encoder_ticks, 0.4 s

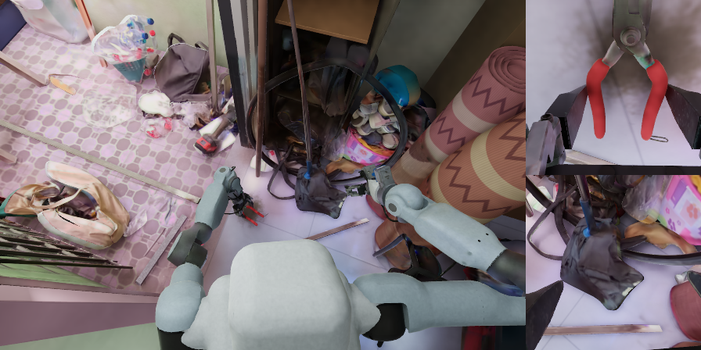R joints -46 -7 -11 125 96 -30 18, 420 -345 441, 54 12 -83, 27 -96 3, 101. L joints 29 -80 7 -44 -131 25 -77, 438 85 98, -24 -24 -94, 77 -64 -3, 63. Camera 25 22 1514, 39 -1 -92, -8 -100 -2
1526,1963,1923,3466,3140,1712,2255,101,2380,1137,2131,1548,562,2333,1176,63

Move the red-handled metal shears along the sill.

1526,1963,1923,3466,3140,1712,2255,101,2342,1108,2219,1596,516,2296,1217,45
